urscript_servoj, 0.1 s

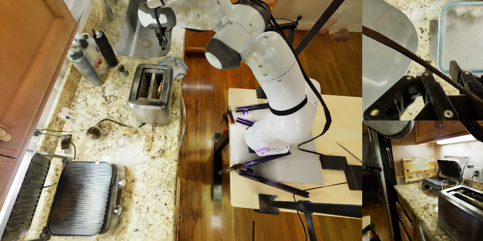R joints -25 48 -25 -73 22 118 -83, 555 -502 113, 1 0 -100, -50 87 0, 30. Camera 380 305 859, 3 -40 -91, -100 -8 0
servoj([-0.4446, 0.8354, -0.4276, -1.2780, 0.3851, 2.0524, -1.4447])
rq_move(167)

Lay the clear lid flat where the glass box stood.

servoj([-0.4395, 0.8334, -0.4294, -1.2892, 0.3825, 2.0598, -1.4431])
rq_move(172)
